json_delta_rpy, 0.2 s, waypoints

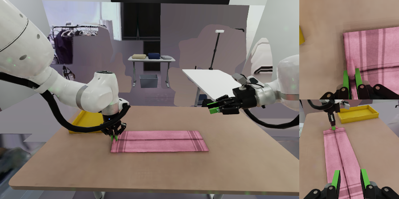R 454 -238 202, 20 88 -43, 98 -22 0, 40. L 447 227 27, 1 0 -100, 5 -100 0, 12. Camera -45 64 498, 89 -2 -45, -2 -100 2

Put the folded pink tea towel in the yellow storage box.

{"right": {"position": {"x": 0.1, "y": -0.2, "z": -0.2}, "grip": 0.46}, "left": {"position": {"x": -0.9, "y": 0.1, "z": 45.5}, "rotation": {"roll": 0.1, "pitch": 0.1, "yaw": 0.0}, "grip": 0.00}}
